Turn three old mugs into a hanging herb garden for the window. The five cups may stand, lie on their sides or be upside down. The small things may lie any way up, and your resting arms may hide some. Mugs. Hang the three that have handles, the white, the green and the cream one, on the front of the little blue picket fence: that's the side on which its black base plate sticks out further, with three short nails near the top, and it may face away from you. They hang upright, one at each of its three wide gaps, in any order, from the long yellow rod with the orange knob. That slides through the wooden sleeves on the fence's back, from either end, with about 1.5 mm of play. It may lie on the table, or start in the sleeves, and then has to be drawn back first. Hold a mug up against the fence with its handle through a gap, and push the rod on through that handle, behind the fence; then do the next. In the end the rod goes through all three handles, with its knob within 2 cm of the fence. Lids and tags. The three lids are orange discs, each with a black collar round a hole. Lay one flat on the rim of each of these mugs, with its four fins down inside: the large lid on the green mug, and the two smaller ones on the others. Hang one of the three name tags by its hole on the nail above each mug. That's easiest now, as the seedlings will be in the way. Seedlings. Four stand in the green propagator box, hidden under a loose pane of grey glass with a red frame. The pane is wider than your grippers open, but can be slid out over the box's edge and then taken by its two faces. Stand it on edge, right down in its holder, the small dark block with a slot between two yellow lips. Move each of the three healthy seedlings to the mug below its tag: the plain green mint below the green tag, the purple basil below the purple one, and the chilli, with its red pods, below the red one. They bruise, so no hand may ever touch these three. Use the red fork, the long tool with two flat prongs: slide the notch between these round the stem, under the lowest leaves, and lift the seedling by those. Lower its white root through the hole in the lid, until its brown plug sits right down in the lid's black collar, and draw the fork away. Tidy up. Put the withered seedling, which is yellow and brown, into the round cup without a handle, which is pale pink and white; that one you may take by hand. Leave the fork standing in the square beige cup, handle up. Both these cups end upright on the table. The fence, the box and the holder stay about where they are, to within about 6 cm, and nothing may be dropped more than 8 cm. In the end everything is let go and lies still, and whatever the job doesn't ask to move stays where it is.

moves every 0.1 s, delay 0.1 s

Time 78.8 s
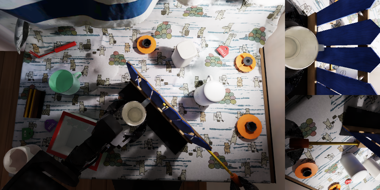C582 R575649203497575566562450560020e591519138 L494650257554567551569500427081e420566160

R500502498
R500502498
R500502498
R500502498
R500502498
R500501498
R500501498
R500501498
R500501498
R500501498
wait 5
R493500507497500503490
R486500514494500507490
R481498520494500509490
